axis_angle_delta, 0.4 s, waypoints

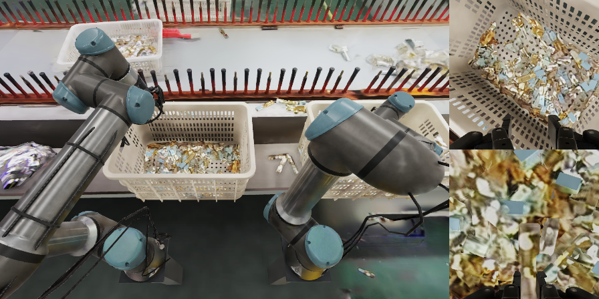R 448 -572 117, 13 7 -99, -20 98 4, 19. L 403 238 371, 14 -21 -97, -53 81 -25, 45. Camera -152 -1 977, 56 0 -83, -1 -100 0

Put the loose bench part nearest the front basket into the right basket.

right position: 0.0 -1.3 -1.9; rotation: 0.20 0.20 0.96 1.2; gripper: 4.5
left position: 0.0 0.0 0.0; rotation: -0.60 -0.78 -0.19 0.1; gripper: 4.5
